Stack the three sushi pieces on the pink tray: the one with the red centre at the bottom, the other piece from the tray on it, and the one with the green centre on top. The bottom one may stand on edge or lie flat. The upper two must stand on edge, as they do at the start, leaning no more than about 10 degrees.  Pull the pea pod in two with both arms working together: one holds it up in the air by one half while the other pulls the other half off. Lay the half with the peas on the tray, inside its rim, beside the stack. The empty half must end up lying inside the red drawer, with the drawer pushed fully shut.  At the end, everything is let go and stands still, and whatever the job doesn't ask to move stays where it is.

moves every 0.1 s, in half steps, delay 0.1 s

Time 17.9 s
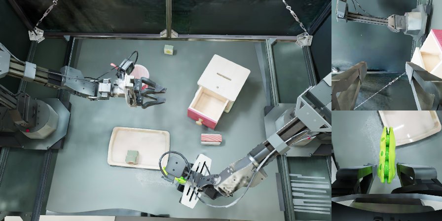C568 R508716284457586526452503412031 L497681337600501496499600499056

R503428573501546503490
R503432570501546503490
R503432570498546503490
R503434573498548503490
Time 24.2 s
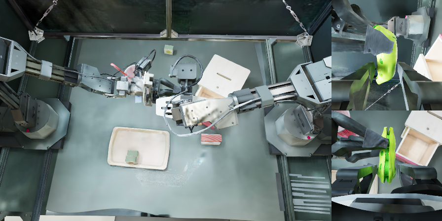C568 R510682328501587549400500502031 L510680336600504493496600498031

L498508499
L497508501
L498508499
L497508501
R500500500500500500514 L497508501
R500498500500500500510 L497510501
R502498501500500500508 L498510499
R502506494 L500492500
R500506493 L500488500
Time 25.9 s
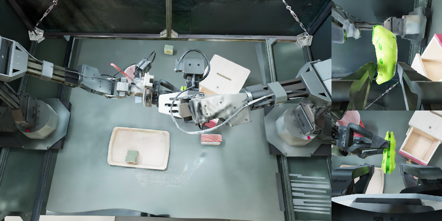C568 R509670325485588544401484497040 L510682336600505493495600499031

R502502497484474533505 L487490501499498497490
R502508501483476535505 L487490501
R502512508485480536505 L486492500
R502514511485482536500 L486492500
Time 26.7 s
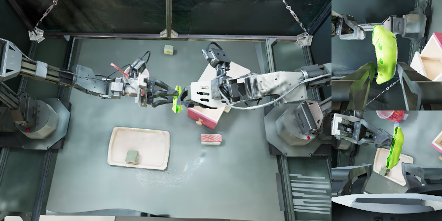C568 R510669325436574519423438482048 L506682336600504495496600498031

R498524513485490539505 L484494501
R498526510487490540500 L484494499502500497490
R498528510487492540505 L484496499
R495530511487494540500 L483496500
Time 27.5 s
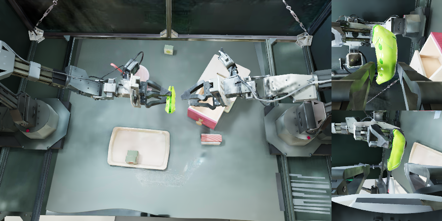C568 R510672328405531502469406491056 L500682336600503495497600499031

R489540519488500538500 L481498504499498497490
R486544520488502538500 L479498505
R473544518490502532500 L481496506
R463540518491504528500 L481498506501496498490
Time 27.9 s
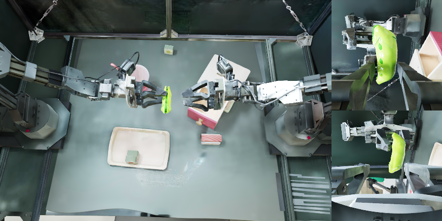C568 R507674331400506500494400498056 L497682336600502495498600499031

R473536515494504515500 L488498506
R475530512 L494500505
R472524509
R470520508
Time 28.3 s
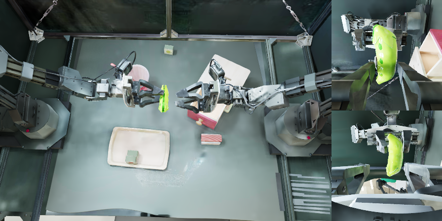C568 R503677332400498501502400501056 L496681336600501497499600499031

R471518507
R475516505
R478516504
R479518502
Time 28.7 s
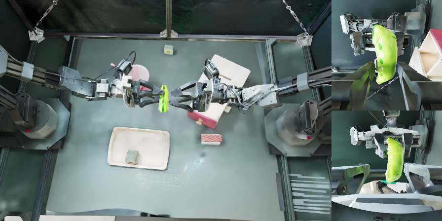C568 R499677333400498502502400501056 L496682336600501497499600499031

R479518502
R481518504
R484514501
R487512501
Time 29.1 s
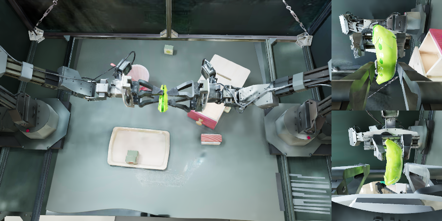C568 R497678333400499502501400501056 L495682337600501497499600499031

R491512499
R491510499
R491510499
R491508499
R496508499
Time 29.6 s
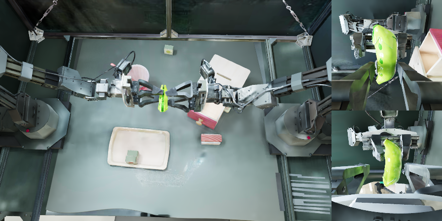C568 R496678333400499502501400501056 L495681337600501497499600499031

R498508499
R501508498
R502506501
hold
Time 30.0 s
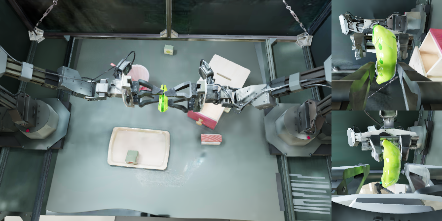C568 R495679333400499502501400501056 L495681337600501497499600499031

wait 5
R497502501
R493502500
R494500501
R494496501
R497494501
R497494501
R497494501500500500460
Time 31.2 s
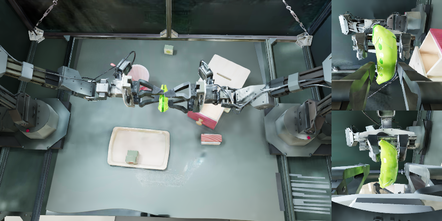C568 R495680333400500502500400501056 L495681337600501497499600499031

R497494501500500500460
R499494502499500502460
R498490499501500503468
R500492500501500503468 L498504499
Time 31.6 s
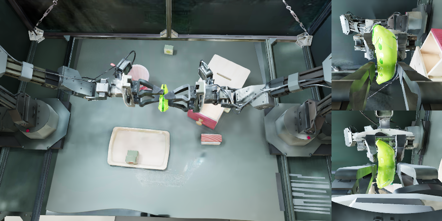C568 R495680333400501502499400501033 L495681337600501497499600499031

R498490499501500503468 L499504497
R506492499 L496506499
R510492500 L493502500
R517492500 L493502500
R523494499 L491502499
R526496498 L487504501
R528498498 L486508500
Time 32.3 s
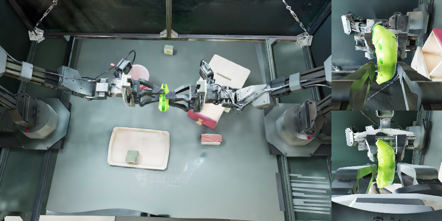C568 R497679333400500502500400500032 L495680337600500497500600499031

R524500500 L486510500
R519506501 L490504500
R513514502 L492498502
R510514502 L492498502
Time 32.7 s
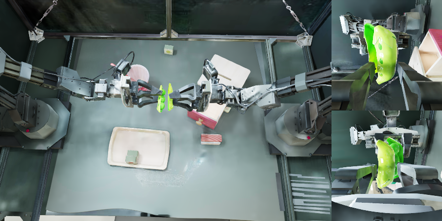C568 R499677332400498501502400500032 L494682336600502497498600500031

R510516502 L493498503
R509516504 L493496503
R506512502 L493496503
R503510502 L493496503
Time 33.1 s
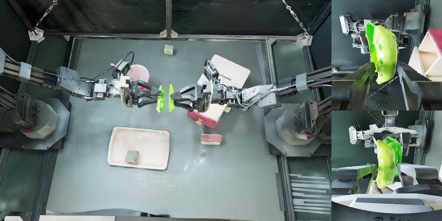C568 R499678332400499501501400500032 L494682336600502497498600500031

R502506504 L497498501
R501502503
hold
hold
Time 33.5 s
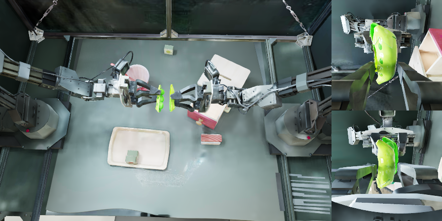C568 R500679332400500502500400500032 L493681337600501497499600500031

hold
R514502500502500497490 L480502501503500502490
R529504501505502493490 L460504499508500506490
R534508504510502485490 L460514494521500515490
R531512507515504479490 L470526491531500522490
R529520511517504473490 L483536483534504528490
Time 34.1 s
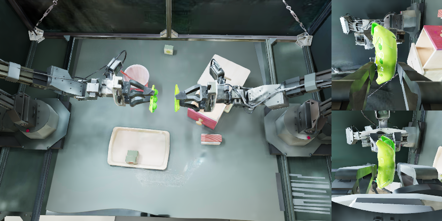C568 R505680333400507503492400496032 L487683337600508498492599510031

R528526512516504470490 L490540476534508531490
R527528514517504468490 L495542475534510531490
R527526514517502468490 L500536476535512530490
R527524514516502467490 L502528477535512527490
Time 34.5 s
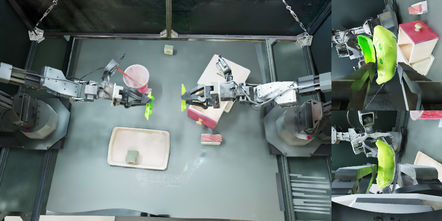C568 R510685335404526507474404487032 L485691334596528498474592531031

R524522514516502470490 L503526478535514527490
R521516515516500470490 L504526476532516527490
R519514511513498470490 L503526478531516529490
R518512513513498470490 L503528478531520529490
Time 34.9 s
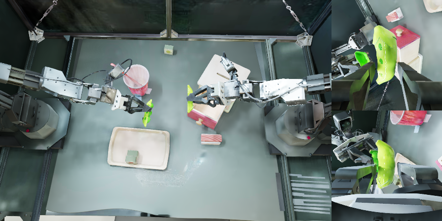C568 R516690337411544511455413479032 L484697331589545497463578551031

R520512514512498469490 L503530475531520529490
R519512515512498469490 L503530478530522531490
R517512514510498468490 L503530478530522531490
R517512514508496467490 L503530478527524531490
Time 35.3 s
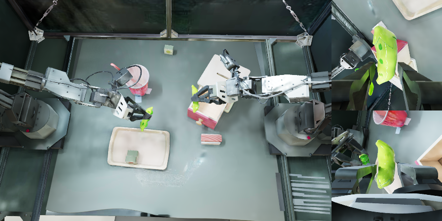C568 R520694339421560513439426473032 L483703328579561497458558569031

R518510513508496467490 L503530478522524532490
R518512513506496467490 L503530475520524531490
R516514511506496467490 L503530475520524531490
R514516512504494466490 L501528474520526531490
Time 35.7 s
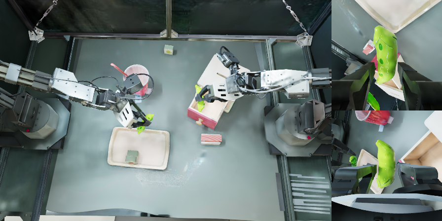C568 R525697341434574514426441469032 L481709325566575497459540582031

R514514512504494466490 L503528478520528531490
R515514513502496465490 L503526478520528531490
R514514512501496467490 L502528477519530533490
R514516512501494467490 L502526477517530531490
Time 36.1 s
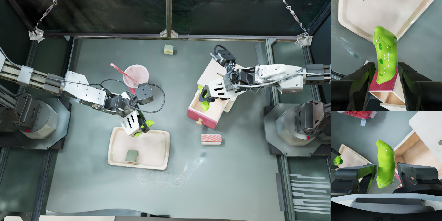C568 R529700343451586514416458465032 L480715322549587497467521592031

R514512512500494466490 L502526480515530530490
R514512512498494464490 L503524478513530531490
R514512512497496466490 L502524477512530532490
R513514509497496466490 L502524477512530532490
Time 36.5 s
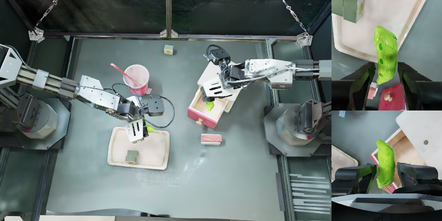C568 R533703344470595512410476463032 L479720320530595498482508598031

R513514509497496466490 L500524478509530533490
R509514508496494468490 L500524478507532532490
R506514509494494469490 L501526481506532533490
R503516507496496478490 L501526484505526528490
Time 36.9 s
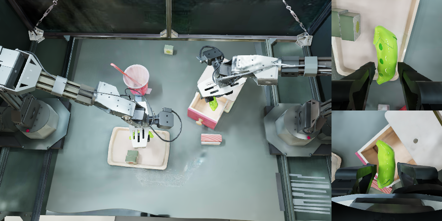C568 R536706346489599508409493460032 L478726318509600499500501600031

R499514504497496483490 L503524485502518521490
R496512502498498489490 L505516486501512513490
R495510504 L507514490500508507490
R493508503 L506512492
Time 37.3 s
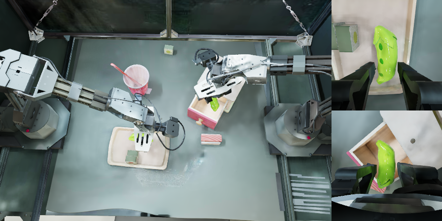C568 R537709346497600507409500459032 L478730317498600500508500600031

R493508503 L506510492
R495512504 L507510493
R496512502 L505512493
R499512502 L503510492
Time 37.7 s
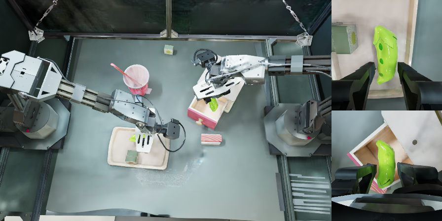C568 R536710346496600507409499459032 L479732317498600500508500600031

R502510501 L500506493
R500508500 L499502494
R501506503 L499500494
R502506501 L497500493
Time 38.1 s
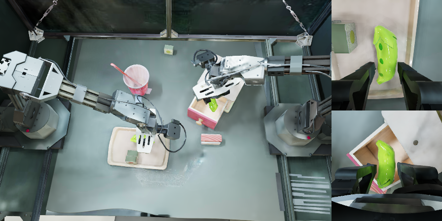C568 R536711346496600507409499459032 L479733316499600500509500600031

R500506500 L496502495
L498500496
hold
hold
hold
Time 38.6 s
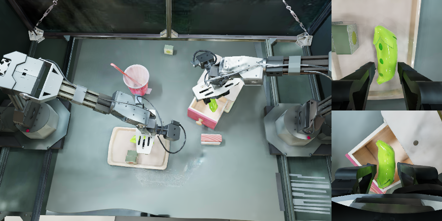C568 R536711346497600507409500459032 L479733316498600500509500600031

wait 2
R499516502503510502490 L502508501
R498536503508520503490 L506516499501498498490
R499554502509528504490 L507518500
R499564497509530504490 L506518499
R501552496506532502490 L503516499
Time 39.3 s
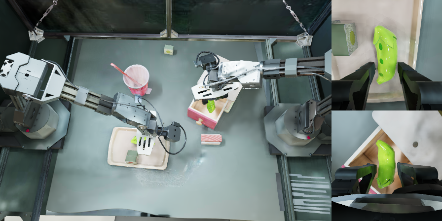C568 R536719348496599512403499476032 L479736316499600500510500600031

R501540496503532499490 L503514502499498497490
R502530497501534498490 L502510501
R505526496501534498490 L502508501
R505524496500534500490 L502508501
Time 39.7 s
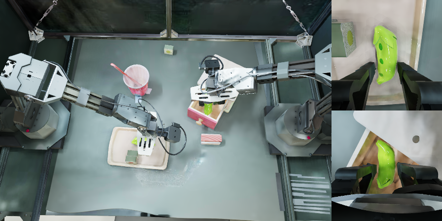C568 R535724348499599514400499499032 L479737316499600500510500600031

R503524495500534500490 L502506501
R503524495501536498490 L502506501
R505524496499536497490 L502506501
R505524496499534497490 L503506502
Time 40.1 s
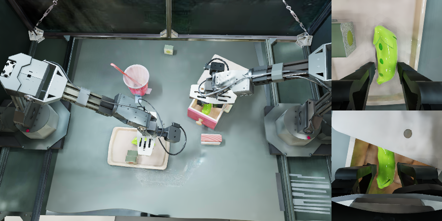C568 R536728348502599514403499523032 L479737316499600500510500600031

R502520497500530500490 L502506501
R502514497500522500490 L502506501
R502514497500522500490 L503506502
R504516498500524500490 L502506501
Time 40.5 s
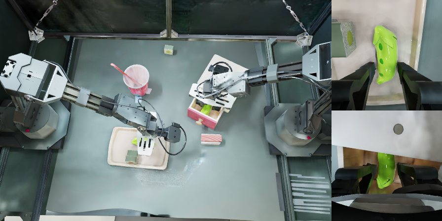C568 R536731348505599513408499539032 L479737316499600500510500600031

R504514498500518500490 L502506501
R505512496498516499490 L502506501
R505512496498516499490 L502506501
R507508497498510499490 L502506501
